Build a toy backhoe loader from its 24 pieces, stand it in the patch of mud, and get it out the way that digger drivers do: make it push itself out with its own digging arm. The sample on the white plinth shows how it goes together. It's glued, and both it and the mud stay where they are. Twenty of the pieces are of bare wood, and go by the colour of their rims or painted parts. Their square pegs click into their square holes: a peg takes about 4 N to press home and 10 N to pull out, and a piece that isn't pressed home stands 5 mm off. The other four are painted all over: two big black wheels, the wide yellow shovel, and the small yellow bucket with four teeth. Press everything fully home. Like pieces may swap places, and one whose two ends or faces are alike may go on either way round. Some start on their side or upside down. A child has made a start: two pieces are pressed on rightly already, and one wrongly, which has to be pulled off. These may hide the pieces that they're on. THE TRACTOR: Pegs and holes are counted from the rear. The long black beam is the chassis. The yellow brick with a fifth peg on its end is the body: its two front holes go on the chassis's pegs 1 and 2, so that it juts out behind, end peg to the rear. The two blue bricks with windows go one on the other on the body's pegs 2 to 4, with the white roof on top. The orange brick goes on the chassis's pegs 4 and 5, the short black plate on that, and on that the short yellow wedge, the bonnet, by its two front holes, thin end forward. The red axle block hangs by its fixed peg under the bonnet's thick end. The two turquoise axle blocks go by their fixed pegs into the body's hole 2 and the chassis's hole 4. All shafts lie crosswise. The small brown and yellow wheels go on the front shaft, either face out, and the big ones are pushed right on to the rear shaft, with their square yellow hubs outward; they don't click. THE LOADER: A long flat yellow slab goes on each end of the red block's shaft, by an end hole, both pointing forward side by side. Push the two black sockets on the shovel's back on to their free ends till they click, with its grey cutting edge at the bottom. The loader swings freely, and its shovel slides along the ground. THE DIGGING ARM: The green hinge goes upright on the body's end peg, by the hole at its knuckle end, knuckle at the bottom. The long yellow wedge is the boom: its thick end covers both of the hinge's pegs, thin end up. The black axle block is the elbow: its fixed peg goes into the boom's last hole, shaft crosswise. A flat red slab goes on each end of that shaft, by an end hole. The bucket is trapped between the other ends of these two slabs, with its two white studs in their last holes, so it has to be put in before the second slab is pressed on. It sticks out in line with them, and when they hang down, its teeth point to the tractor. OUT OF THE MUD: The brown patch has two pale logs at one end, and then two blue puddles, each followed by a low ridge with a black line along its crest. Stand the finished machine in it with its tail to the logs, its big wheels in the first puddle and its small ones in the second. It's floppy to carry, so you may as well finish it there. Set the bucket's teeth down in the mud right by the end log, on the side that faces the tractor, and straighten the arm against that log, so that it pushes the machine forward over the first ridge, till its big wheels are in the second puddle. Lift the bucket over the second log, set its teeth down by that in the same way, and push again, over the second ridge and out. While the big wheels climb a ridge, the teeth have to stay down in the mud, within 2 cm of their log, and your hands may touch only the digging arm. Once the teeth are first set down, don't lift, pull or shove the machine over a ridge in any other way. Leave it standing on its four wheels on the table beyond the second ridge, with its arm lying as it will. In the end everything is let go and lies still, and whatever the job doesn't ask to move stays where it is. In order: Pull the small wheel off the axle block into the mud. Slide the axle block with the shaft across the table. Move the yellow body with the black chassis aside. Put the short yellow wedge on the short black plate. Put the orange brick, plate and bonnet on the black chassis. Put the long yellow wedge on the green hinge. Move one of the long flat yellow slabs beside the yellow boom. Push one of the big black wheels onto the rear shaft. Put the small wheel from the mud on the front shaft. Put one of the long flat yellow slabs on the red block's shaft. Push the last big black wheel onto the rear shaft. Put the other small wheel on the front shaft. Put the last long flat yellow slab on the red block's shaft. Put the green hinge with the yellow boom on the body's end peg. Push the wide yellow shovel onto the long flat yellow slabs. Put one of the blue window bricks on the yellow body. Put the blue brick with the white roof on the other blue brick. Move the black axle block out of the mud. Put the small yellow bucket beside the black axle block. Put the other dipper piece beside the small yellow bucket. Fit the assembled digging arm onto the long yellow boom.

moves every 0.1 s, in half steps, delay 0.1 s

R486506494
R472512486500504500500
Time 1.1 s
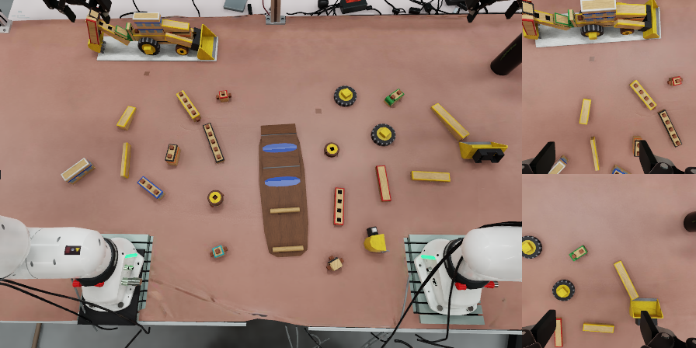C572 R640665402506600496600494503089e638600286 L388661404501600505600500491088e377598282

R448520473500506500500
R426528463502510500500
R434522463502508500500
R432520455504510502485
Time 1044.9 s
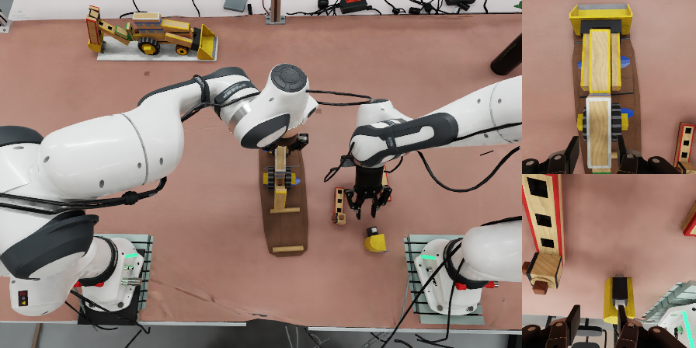C572 R576746291506570428600501510044e627603292 L510716334500600499600500498044e416607273

R530500504504490498500
R532502504504488500500
R528502504504490500500
R526502504504490500500
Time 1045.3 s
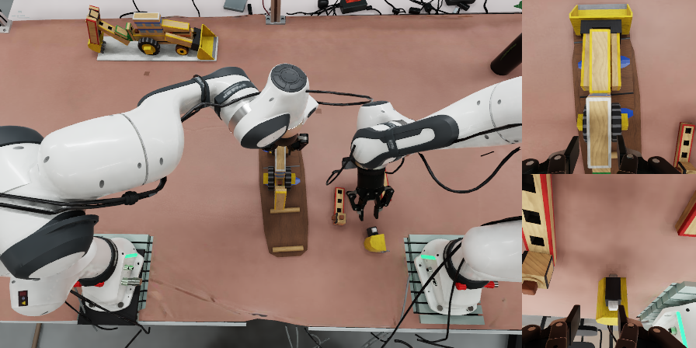C572 R578747291509569429599500512044e628603292 L510716334500600499600500498044e416607273

R526502504504490500500
R522500506504492500500
R520500508504494500500
R518498510504494500500
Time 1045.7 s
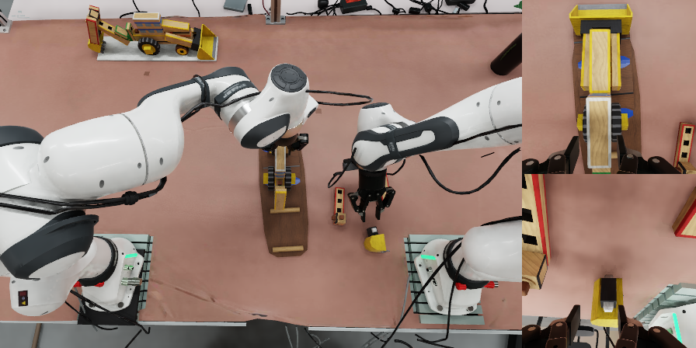C572 R580748290510570429599500514044e628603292 L510716334500600499600500498044e416607273

R516498510504494500500
R516496510504494500500
R516496510504494500500
R514496508
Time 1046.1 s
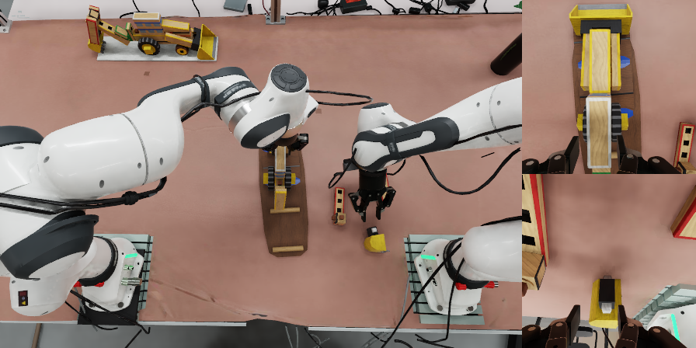C572 R580748290511570429599500515044e628603292 L510716334500600499600500498044e416607273

R510496506
R506494502
R504494500
R504494498
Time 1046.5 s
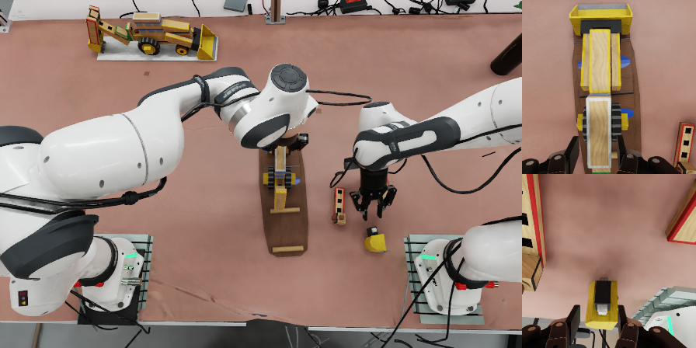C572 R581748291511571430599501516044e628603292 L510716334500600499600500498044e416607273

R502496498
R502496496
hold
hold
